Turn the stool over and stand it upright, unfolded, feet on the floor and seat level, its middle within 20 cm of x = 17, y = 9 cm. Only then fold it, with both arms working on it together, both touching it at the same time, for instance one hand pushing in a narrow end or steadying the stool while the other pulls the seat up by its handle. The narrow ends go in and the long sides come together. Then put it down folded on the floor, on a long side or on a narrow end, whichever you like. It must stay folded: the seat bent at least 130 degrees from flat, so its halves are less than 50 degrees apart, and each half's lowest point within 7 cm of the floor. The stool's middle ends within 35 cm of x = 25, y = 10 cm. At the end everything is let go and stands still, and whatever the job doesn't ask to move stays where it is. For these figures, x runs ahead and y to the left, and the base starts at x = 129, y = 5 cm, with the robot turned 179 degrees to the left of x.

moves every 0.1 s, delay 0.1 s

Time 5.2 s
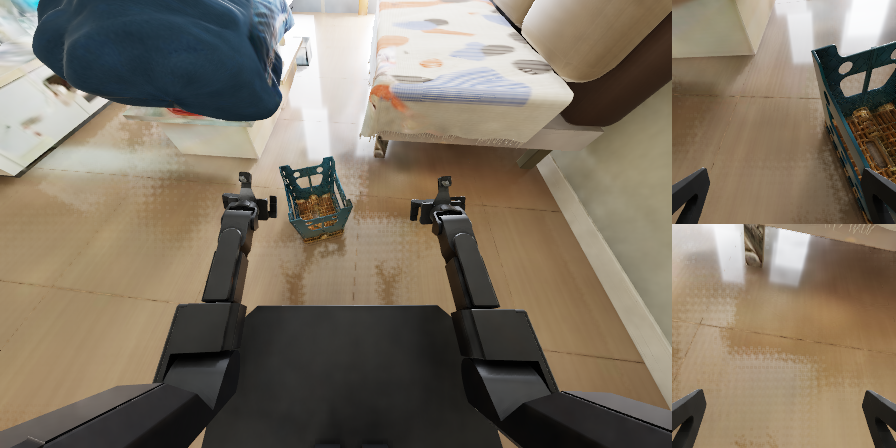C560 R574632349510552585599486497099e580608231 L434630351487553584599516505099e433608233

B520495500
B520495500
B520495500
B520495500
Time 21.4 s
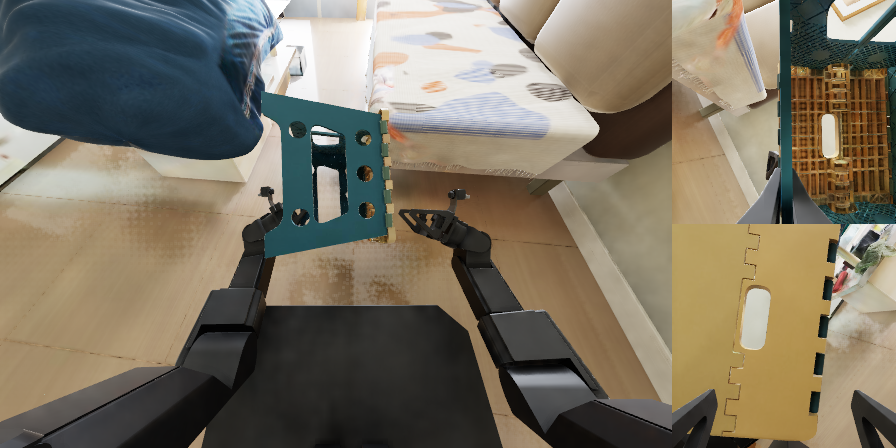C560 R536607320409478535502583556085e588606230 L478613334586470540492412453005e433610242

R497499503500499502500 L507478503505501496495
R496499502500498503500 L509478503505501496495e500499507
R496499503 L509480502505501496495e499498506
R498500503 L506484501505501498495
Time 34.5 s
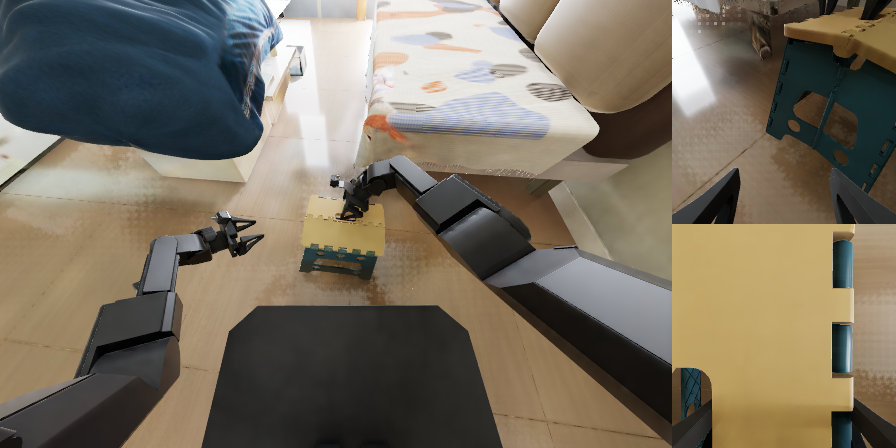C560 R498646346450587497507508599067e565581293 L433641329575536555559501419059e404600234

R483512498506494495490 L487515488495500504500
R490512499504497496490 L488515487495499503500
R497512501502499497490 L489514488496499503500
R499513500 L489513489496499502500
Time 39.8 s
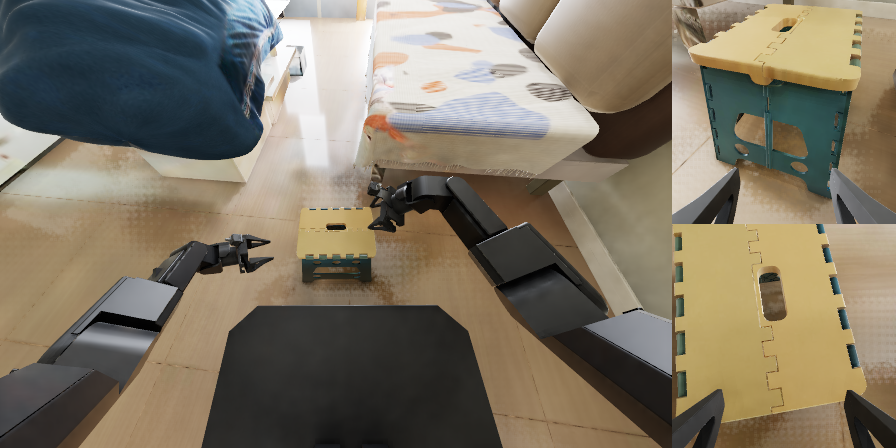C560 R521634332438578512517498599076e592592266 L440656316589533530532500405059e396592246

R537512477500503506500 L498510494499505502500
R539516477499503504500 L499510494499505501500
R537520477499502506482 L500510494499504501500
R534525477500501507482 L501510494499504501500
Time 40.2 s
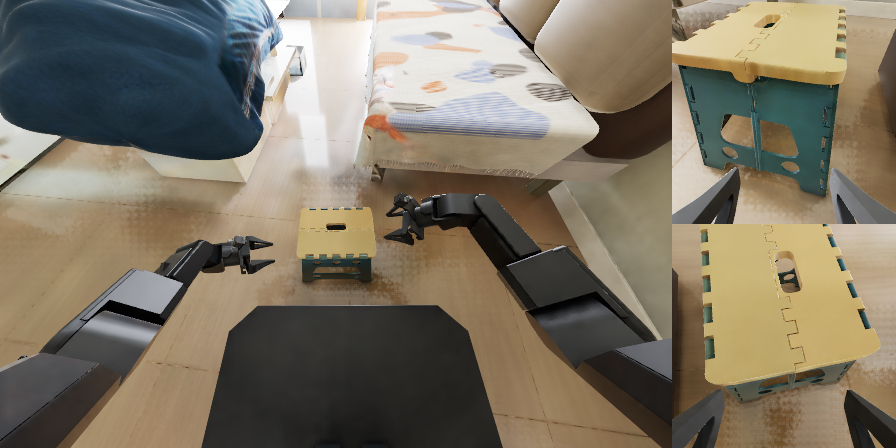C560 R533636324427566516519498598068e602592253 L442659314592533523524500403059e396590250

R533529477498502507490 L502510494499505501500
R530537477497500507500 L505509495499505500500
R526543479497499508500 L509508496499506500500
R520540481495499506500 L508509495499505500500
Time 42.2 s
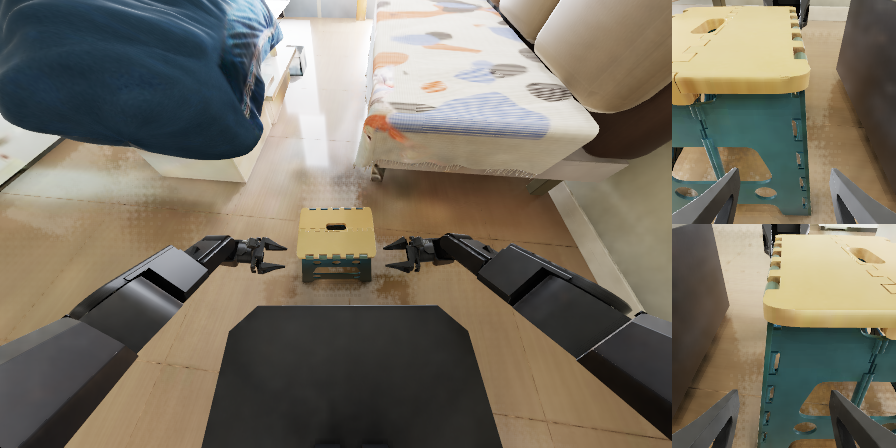C560 R533661311403526500500499600057e596590266 L451662311596528501501500400059e402588264

R504507499 L499504499
R504507499499500497500 L499504498
R504507499499500497500 L499504498
R504507499 L499504498
R504507499 L500504498
R504507499 L500504498
R504507499499500497500 L500503499
R504507499499500497500 L500502499
R503505499 L499502499
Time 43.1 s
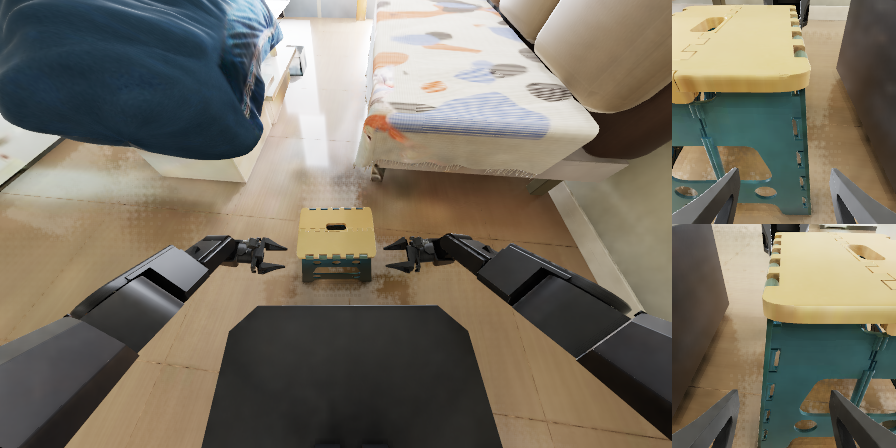C560 R533661311404526500500499600057e596590266 L451662311596529501501500400059e403588265

R502505499 L500502499
R502505499 L500502499
R502504499 L500502499
R502504499 L500502499
R502504499 L500502499
R502504499 L500502499
R502504499 L500502499
R502503499
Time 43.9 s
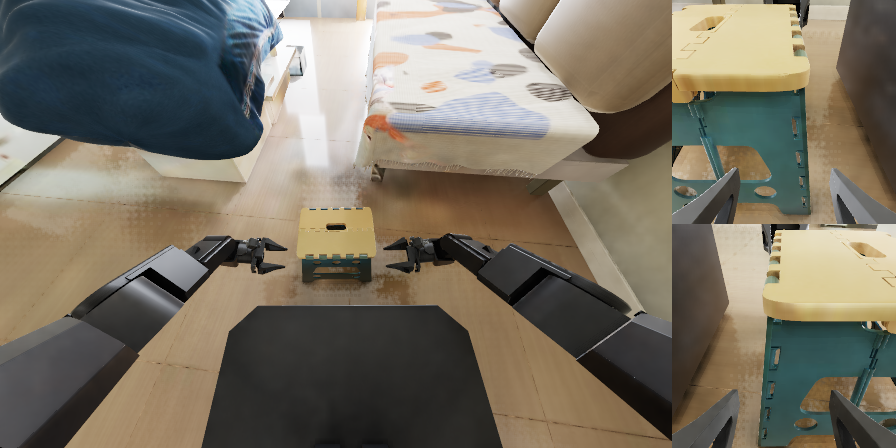C560 R534662311404527500500500600057e596590266 L451662311596529501501500400059e403588265

R501502500
hold
hold
R495502501 L506501500
R490503501500500501500 L512502499500501499500
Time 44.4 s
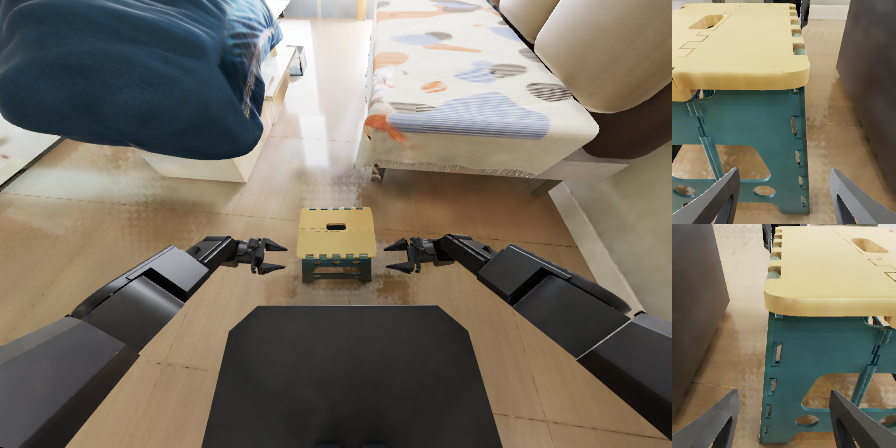C560 R534662311404528500500500600057e595590266 L451663311596529501501500400059e403589265

R482502501500500503500 L521501500501501496500
R478503501500499503500 L526502500500501496500
R479503501500499503500 L524503499499500497500
R481503501500500503500 L521503499500500498500
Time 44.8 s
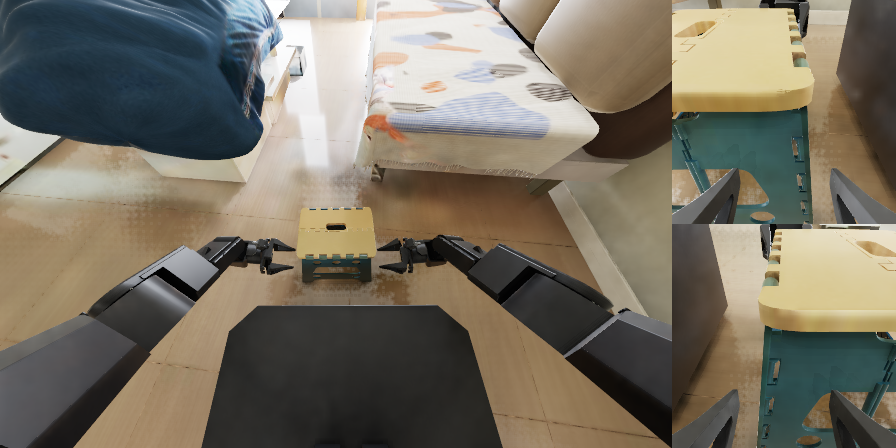C560 R527664311403525499499500600057e591592267 L459664311597526499499500400059e407590266

R485502501500500503500 L516502499500499497500
R486502499499500503500 L515501498499499496500
R487502500499500503500 L513501498499499496500
R485500500500500504500 L515501498499499495500
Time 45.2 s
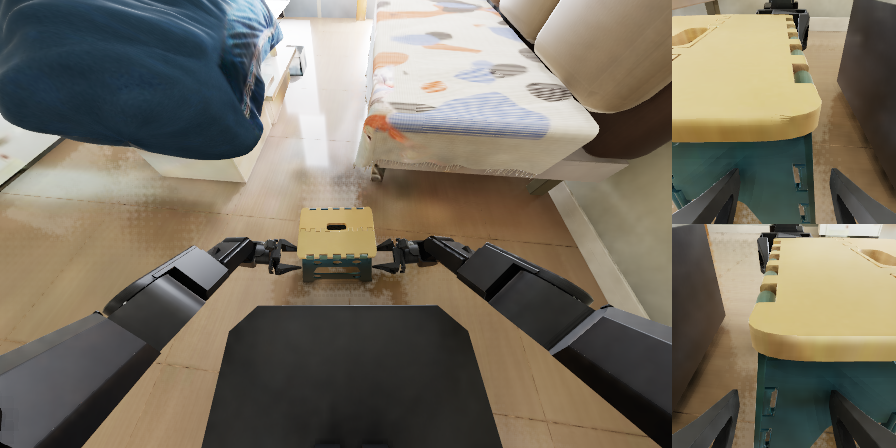C560 R523664311402521500500500600057e587593269 L465664311597523499499500400059e410592267

R482500499500499504496 L518500499500500495495
R479500497500499504500 L521500498500500495495e512501508
R477500496500498504495 L521500496499501496493e510501507
R476500493499498504500 L520501492499504497500
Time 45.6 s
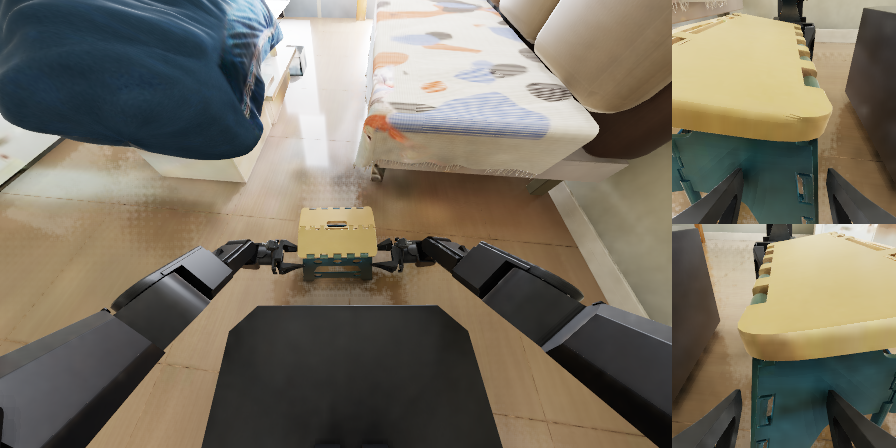C560 R521664312402518501501499600053e584593270 L467664312598518502502500400054e412592268

R476500492499498503493 L519499495500502497493
R479499492500498502494 L520500493500502498495
R481499491500498502491 L518499492500502498491
R482497490500499503494 L517498491500501497494
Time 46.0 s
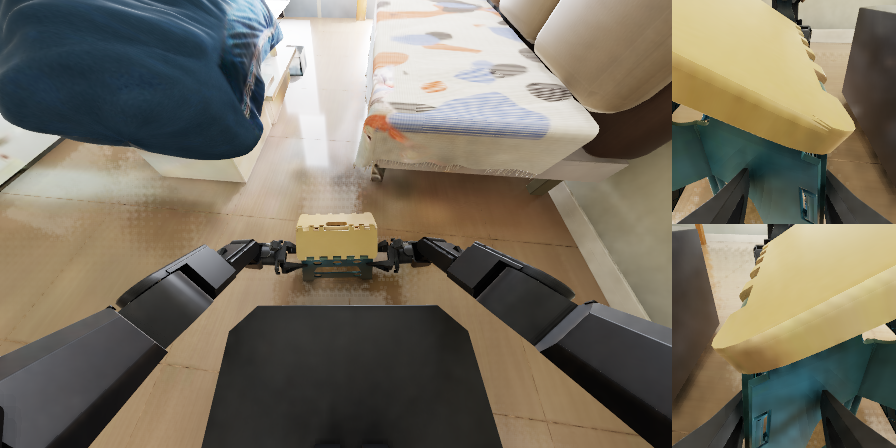C560 R518665312402517501501499600045e582594271 L470665311598518501501501400046e413593269

R483497488500499503490 L515498489500501497489
R486497485500498504493 L512498486499501497492
R490496486500498503490 L508498486499501497490
R494497487499499502493 L503499487500500497494
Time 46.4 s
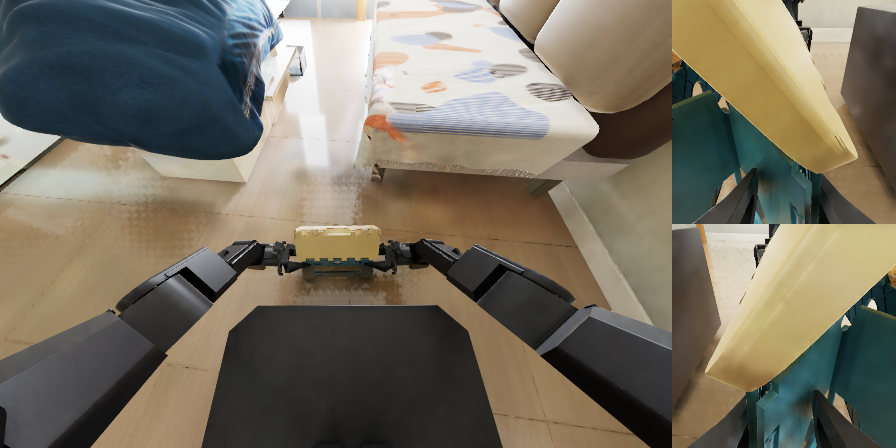C560 R516665310402518500500499600034e583595269 L472665310598518500500501400034e413593267

R496496490500500503495 L500500489500500498495
R499498492 L498500491
R500498494500500502472 L497500493499500499471
R501499495499500501472 L497500494499500499472
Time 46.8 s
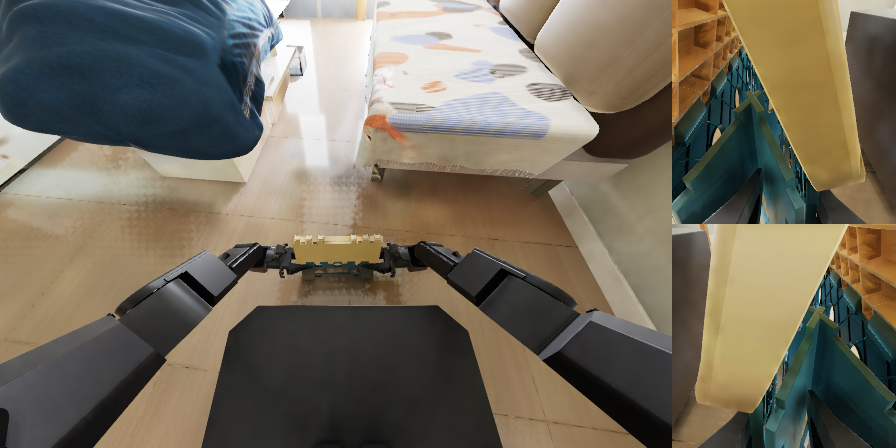C560 R515665308401516499499499600027e583596268 L474664308599516499499501400028e413594266

R501499496500500501474 L496501494499499500474
R500499496500500501474 L496501495499499500474
R500499496500500501474 L496500495500500499474e495498498
R501498496 L497501494
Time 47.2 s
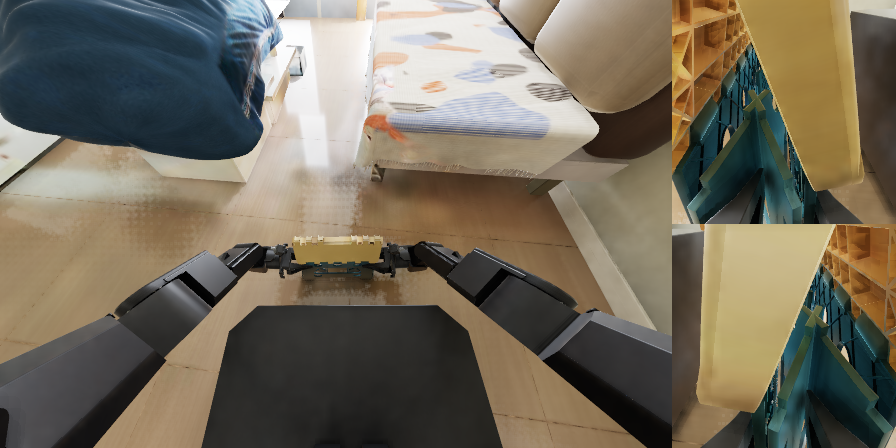C560 R515665308401516499499499600026e583596268 L474664308599516499499501400027e413594266

R501499496 L496501495
R500498496 L496501495
R500499496 L496501495
R501498496 L496501496
R501498496 L496501496
R500498496 L496501495
R500498496 L496501495
R500498496 L496501495
R500498496 L496501496
R500498496 L496501496
R500498496 L496500497
R501498496 L496501497
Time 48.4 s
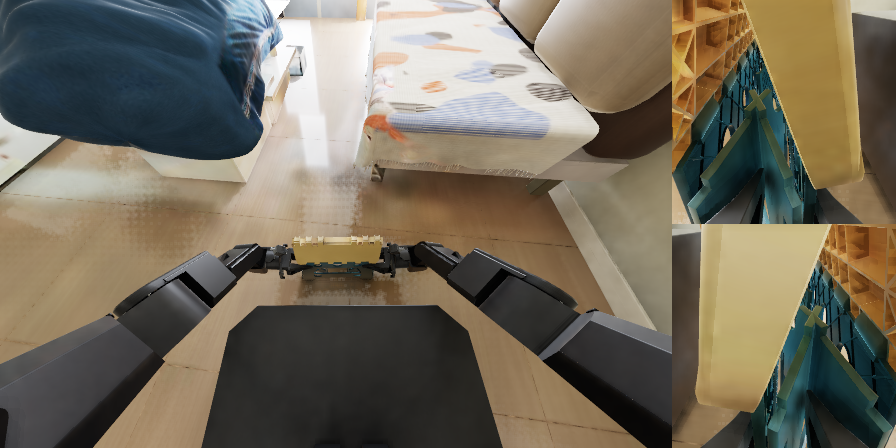C560 R515665308401516499499499600026e583596267 L474664307599516500500501400026e413594266

R500499497 L497501497
R500499498 L496501497
R500499498 L496500497
R500499498 L496500498
L496500498
L496500498
L496500498
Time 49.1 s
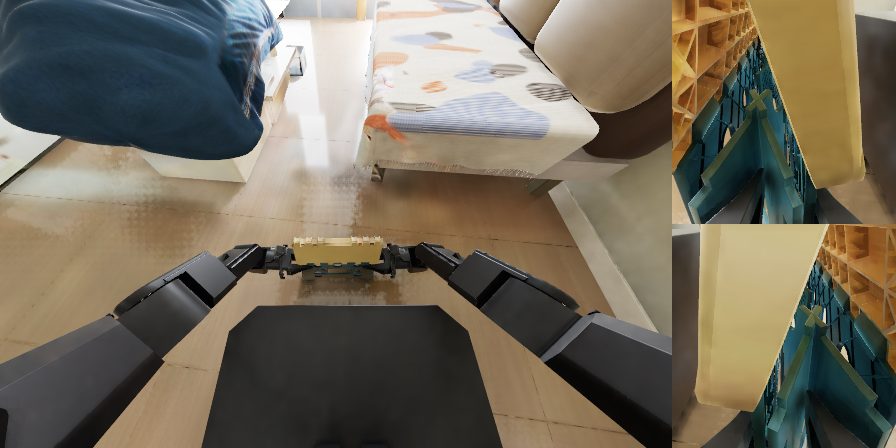C560 R515665307401516500500499600026e584596267 L474664307599515499499501400026e413594266

L496500498
L496500498
L496500498
L496500498
L496500499
L496500499
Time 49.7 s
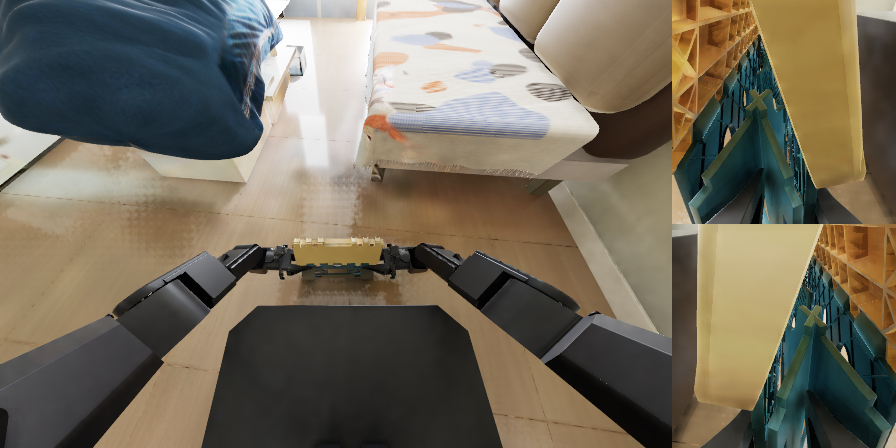C560 R515665307401516500499499600026e584596266 L474664307599515499499501400026e413594266

L499500499499499500514
R501500501 L501500498499499500508
L495499498500499501507
L488498499
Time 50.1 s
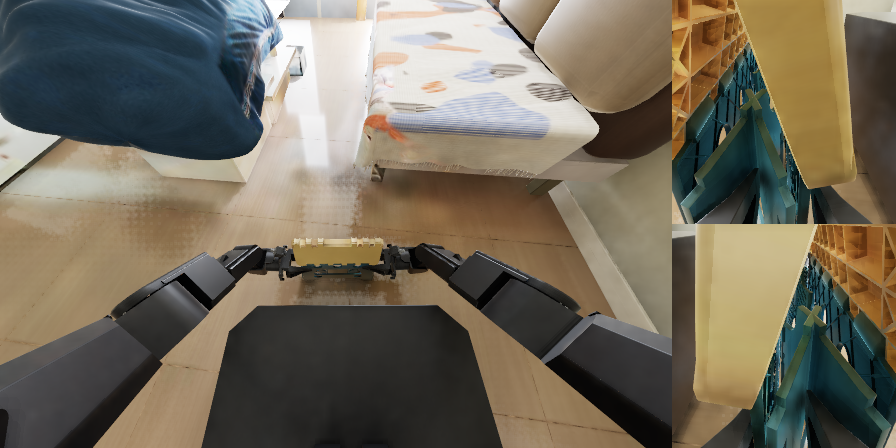C560 R515664307401515500499499600026e584596266 L474664306599516498498500400033e412594265

L476496500500499502500
L468497499499499503500
L463494500500499503500
L463494501500499504500
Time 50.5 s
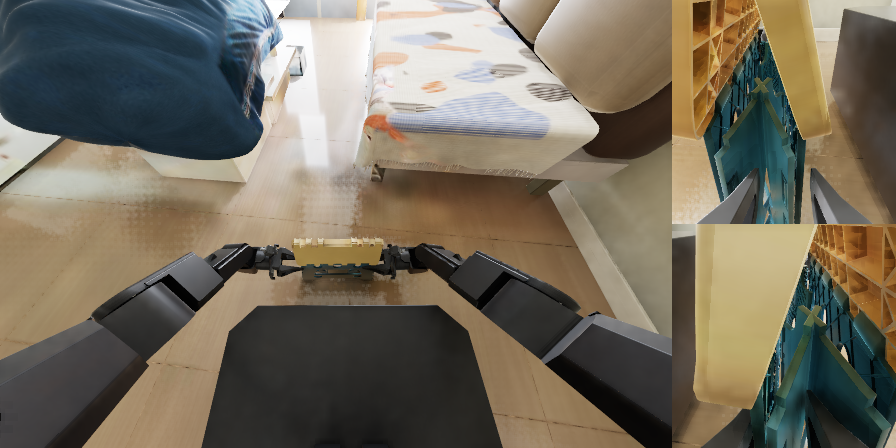C560 R515664307401515499499499600026e584596266 L465663306598519499499501400033e406591264

L473494501500500503500
R501493500500500496490 L473493502500500503500
R502485501500500492490 L470490504500500503500
R503482501502500494490 L472491505500500503500
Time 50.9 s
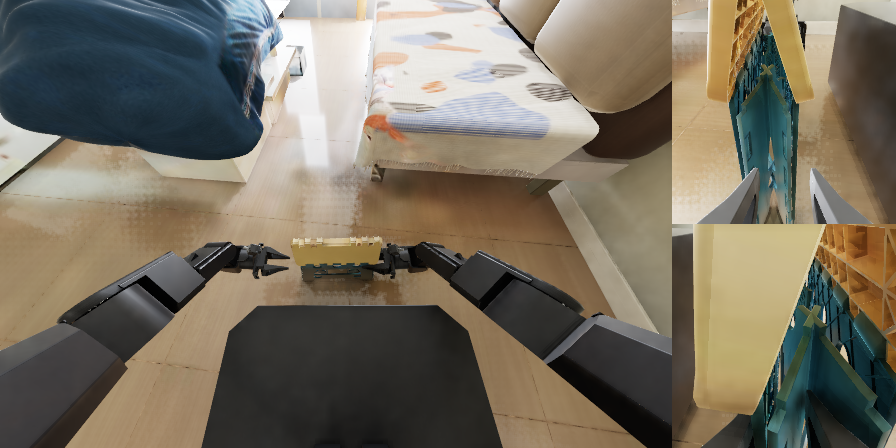C560 R514663307402520499499501600026e586596265 L453660306597523500500500400033e400587262

R506475502502500491490 L470490508501500504500
R505466504502501487490 L472487510501500503500
R504465505504499491490 L474488509501500503500e486482508
R505462506504500490490 L475489508501500504500e487482508
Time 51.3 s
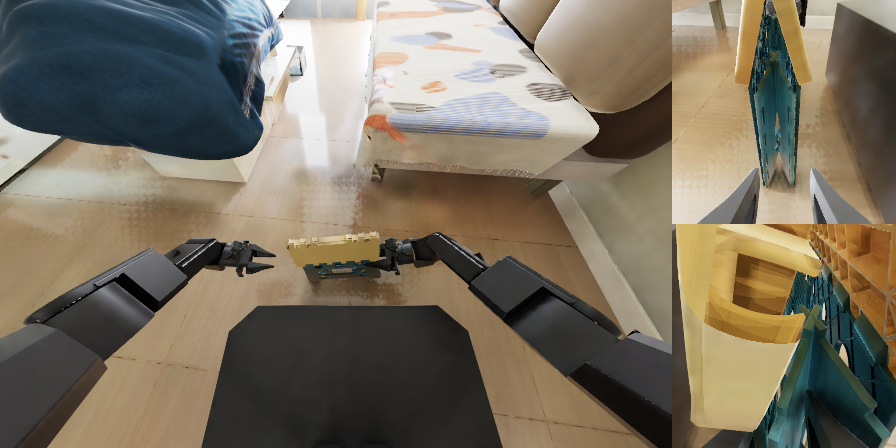C560 R517655306408539499499501600026e594596256 L441656307597526500500499400033e394582262

R501458507503500486490 L477491506501501504500
R502456510506500485490 L485493506
R503461509506501486490 L493496506
R501466509505501486490 L499498505
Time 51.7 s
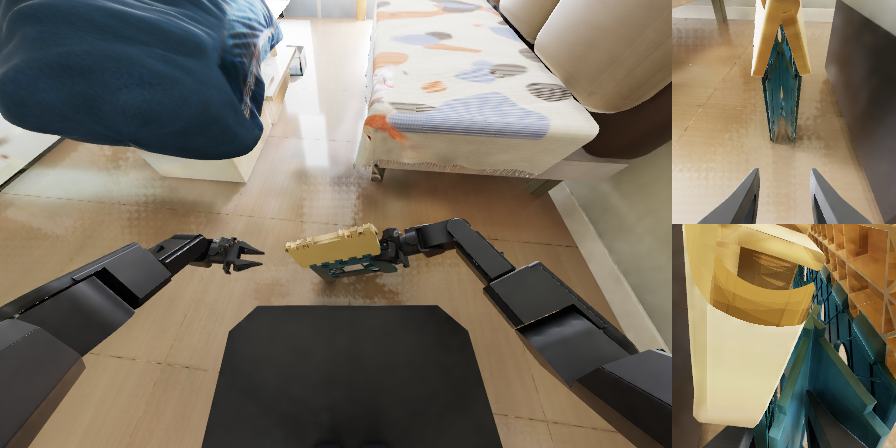C560 R520645307420560499499501600025e597596251 L435654307596529500500500400033e390578263

R498470507504500486490 L500498505
R496474507504499485490e505493513 L500498505
R495477508505499485490e506489518 L500498505
R501479508505497483490 L500498505
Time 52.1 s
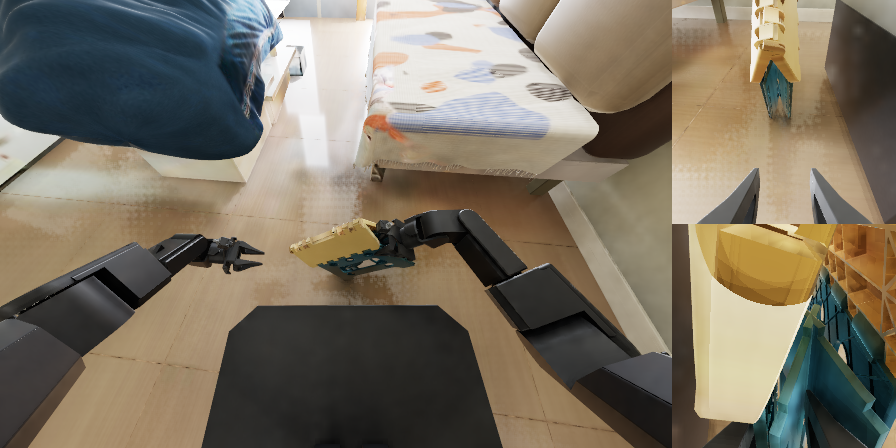C560 R522639307437578500501501600025e597596251 L435654307596529500500500400033e390578263

R505482510504499482490 L500498505e500494508
R503487510504499482490 L500498504e500494508
R502490509505499483490 L496500501
R501495508504499483490 L494501500
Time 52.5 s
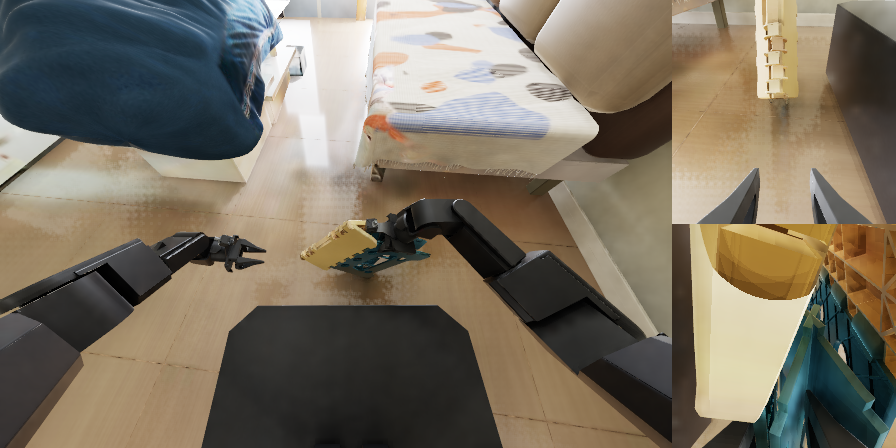C560 R525637309462592502500498600025e598593258 L437653309596528499499500400033e391577265

R498497508504499484490 L496501501
R496501509503500484490e494488528 L497501501
R493503509503500484490e493486532 L497500501
R501506510503497481490 L497500501
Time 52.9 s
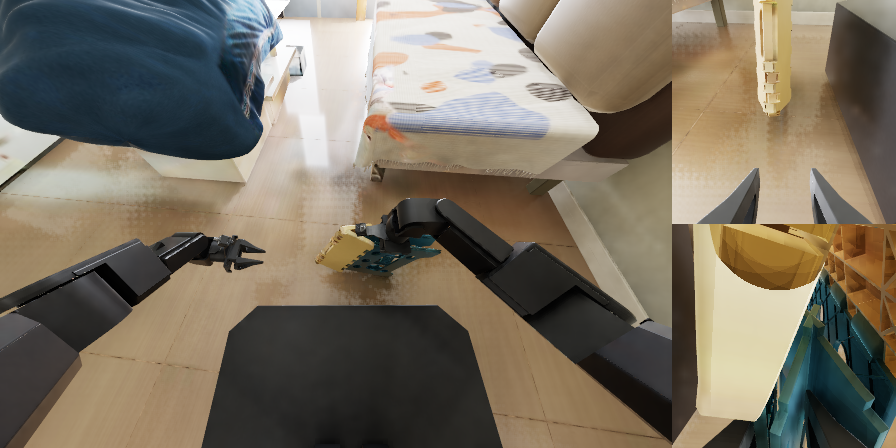C559 R532637311488599503499496600025e602588267 L442650310596528500500500400033e397574266

R507512510503500480490 L497500501
R501514509502501484490 L497500501
R495512508501501488490e488486530 L497500501
R497505510502500491490e492482529 L497500501
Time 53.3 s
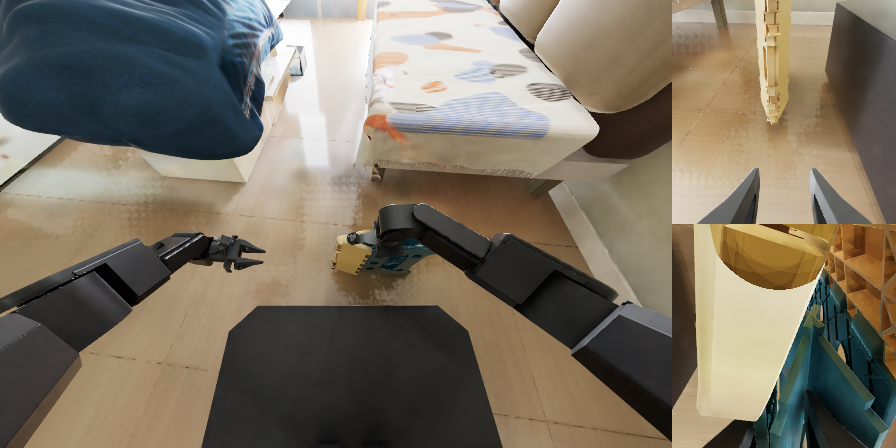C560 R529646310511599505500495600025e593588271 L436653308596528499499500400033e390577265

R500503512502499495490 L498500501
R500504509
R500505507 Le500496505
R499505507e498488515 Le500495506
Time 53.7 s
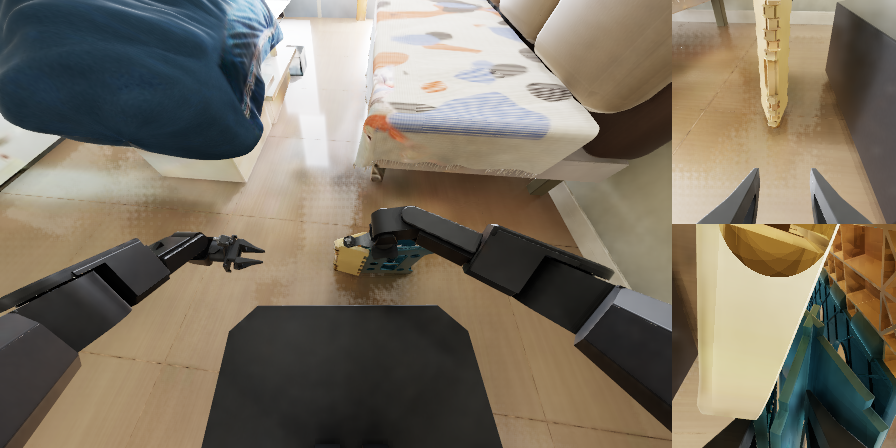C560 R529649311516599506499494600025e591585277 L436653309596528500500500400033e390576265

R498503506e499485518 L497501500
R503502506 L497501500
R507503508 L498501500
R507504508 L498501501
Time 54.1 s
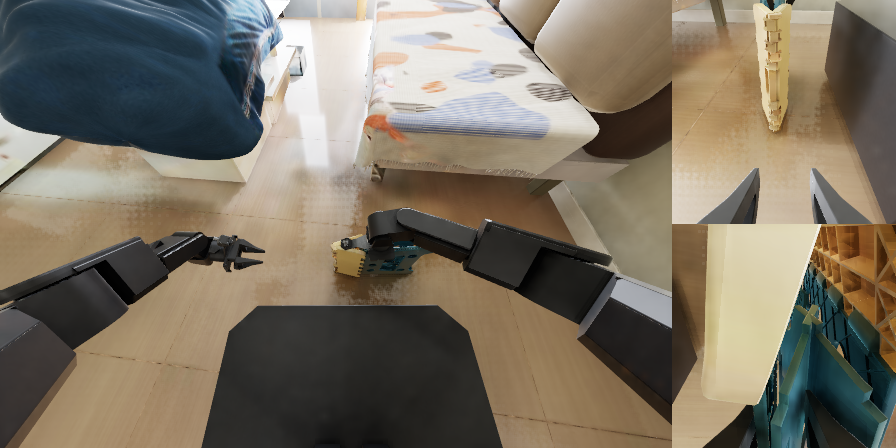C560 R527651310515599506498494600025e590582281 L436653308596528499499500400033e390575267

R507503507501502498490e500490510
R506501507501502498490e500490510 L498501501
R507499506
R507500505
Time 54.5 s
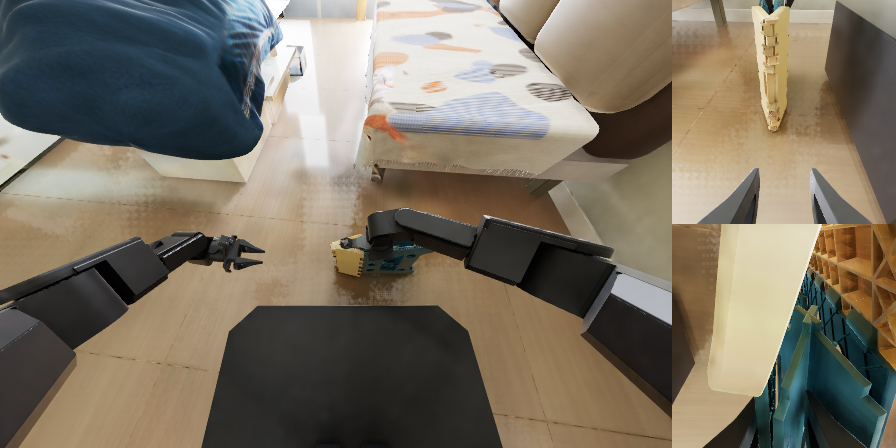C560 R527652311514599507498494600025e590580283 L436653308596529499499500400033e390575267

R507500505
R507500505
R507500505
R507500505
R507500505
R507500505
R506500504
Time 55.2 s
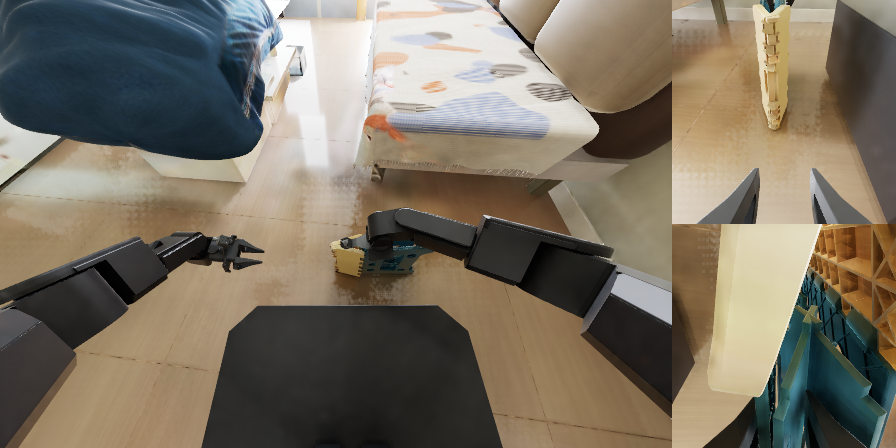C560 R527652311514599507498494600025e590580283 L435653309596529499499500400033e390575267

R505500503
R503500501
hold
hold
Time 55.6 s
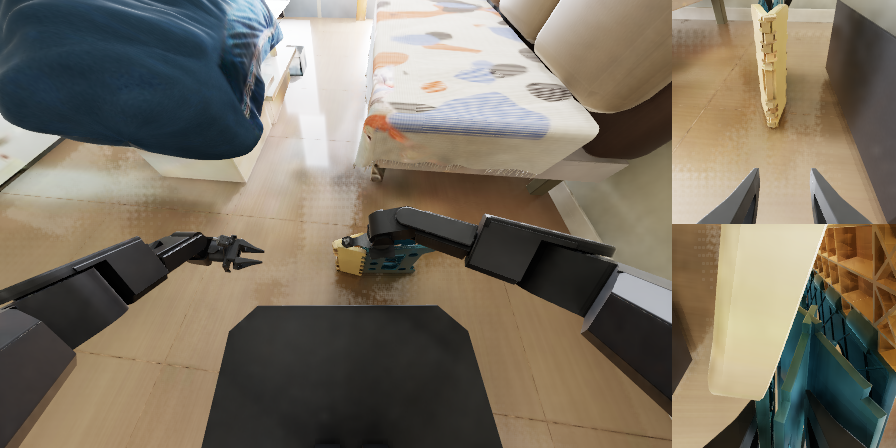C560 R528652312516599507499493600025e590580283 L435653309596529499499500400033e390575267

R501500498500500499514
R500500497500500500508
R499500497500500500507
R497500497e500496504
R496496496e501493506
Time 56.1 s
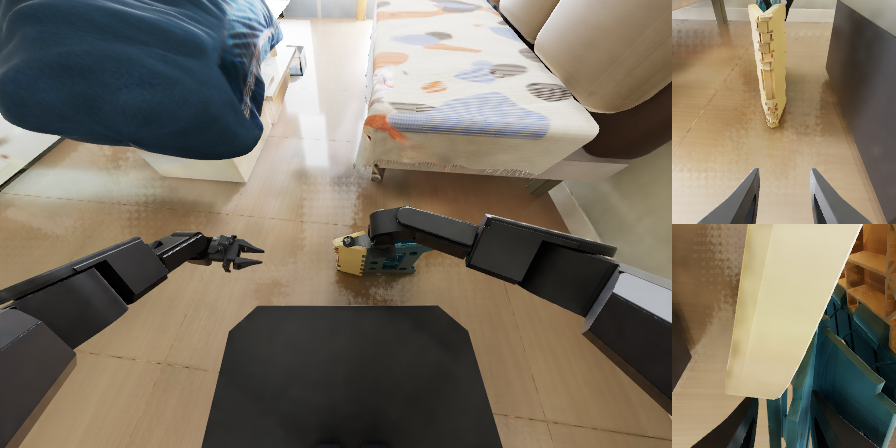C560 R529652313517598507500493600033e591579283 L435653309596529499499500400033e390575267

R497491496
R497484496
R494479495500498503500
R495471496500498503500e509478512
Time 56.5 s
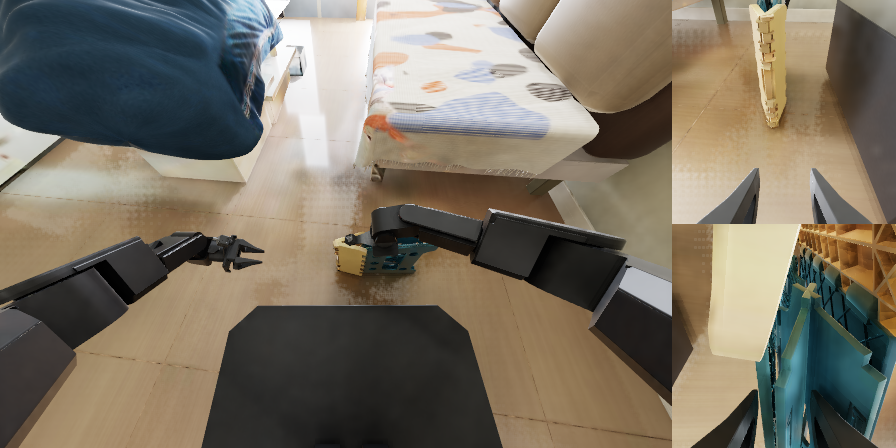C560 R531649312519598506501493600032e592576285 L435653309596529499499500400033e390575267

R497466497500498503500e511472515
R505463500502495501500
R507468493500497502500
R509477491500498502500
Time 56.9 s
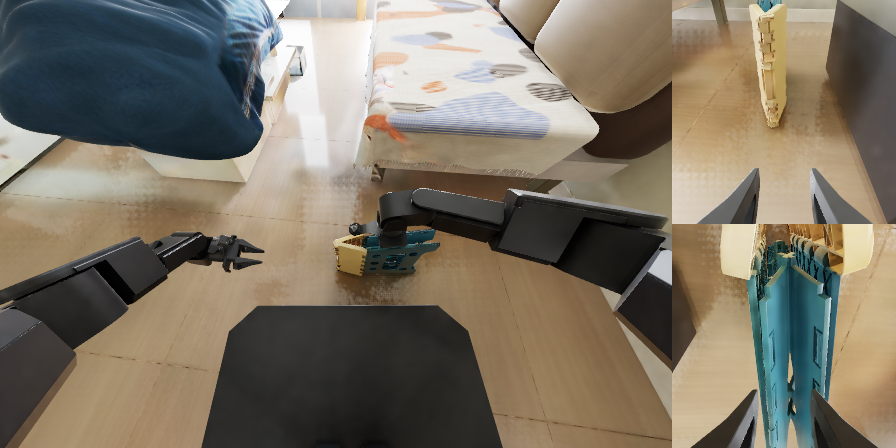C560 R534637314519598507501493600032e597566289 L435653309596529499499500400033e390575267

R508482495501498503500e514472506
R502489497500498503500e507477509
R500494497500496500500
R492501491499498502500
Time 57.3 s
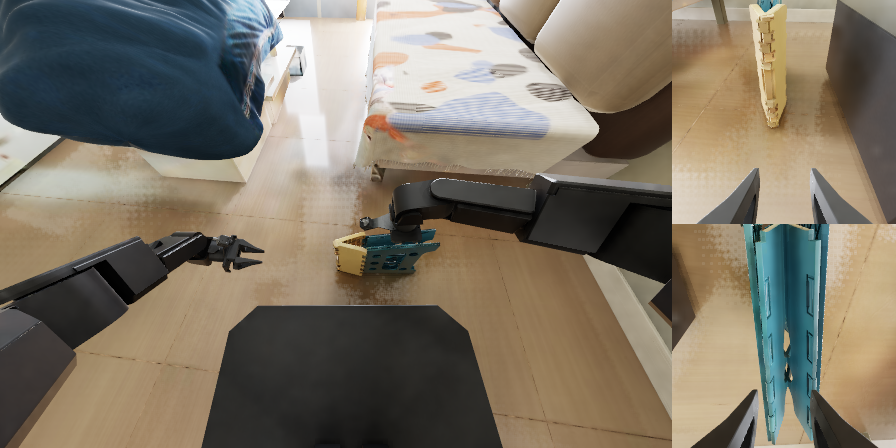C560 R539630315519598508502491600032e603558290 L435653309596529499499500400033e390575267

R492502490498498502500
R492502489498497502500
R492503490498497502500
R492503490498498502500
R492502491
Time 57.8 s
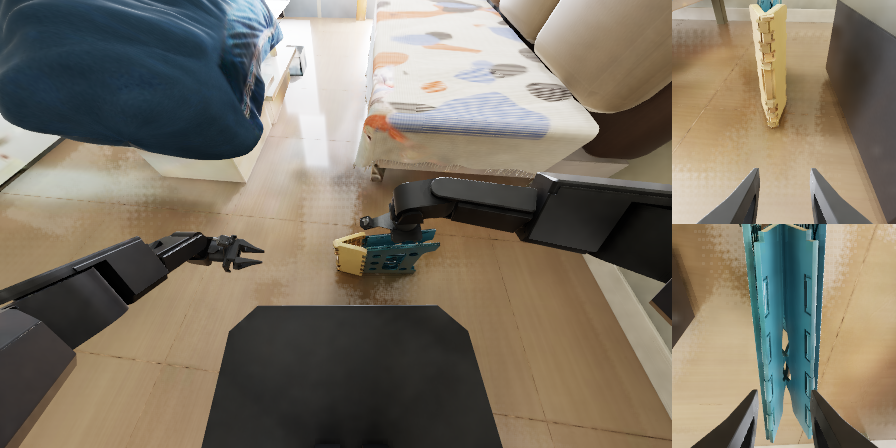C560 R539630315518598508501491600032e603558290 L435653309596529499499500400033e390575267

R492503490498498502500
R492503490498498502500
R492502491499498502500
R492503490499498502500
R492503490498498502500
R492503490498497502500
R492503491499498501500
